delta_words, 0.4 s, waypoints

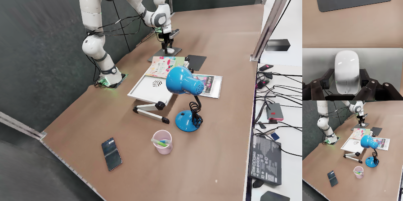R 43 588 1133, 0 100 0, -66 0 -75, 54. Camera 642, -16 73 67, 98 21 0

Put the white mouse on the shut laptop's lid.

R left 21 down 5 away 17 tipaway 0 close 40
